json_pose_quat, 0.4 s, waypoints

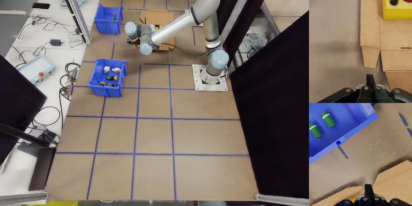R 671 -342 242, -8 18 -98, -56 -82 -10, 0. L 590 108 81, -3 -49 -87, -100 4 1, 0. Camera 465 1133 1020, -3 -46 -89, -100 -1 3
{"right": {"position": [0.671, -0.342, 0.242], "rotation": [0.074, -0.953, 0.287, 0.066], "gripper": 0.000}, "left": {"position": [0.590, 0.108, 0.081], "rotation": [0.187, 0.669, -0.698, 0.175], "gripper": 0.000}}

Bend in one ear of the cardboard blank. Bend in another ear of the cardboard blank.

{"right": {"position": [0.501, -0.353, 0.202], "rotation": [0.125, -0.864, 0.475, 0.113]}, "left": {"position": [0.590, 0.107, 0.081], "rotation": [0.187, 0.668, -0.698, 0.175]}}
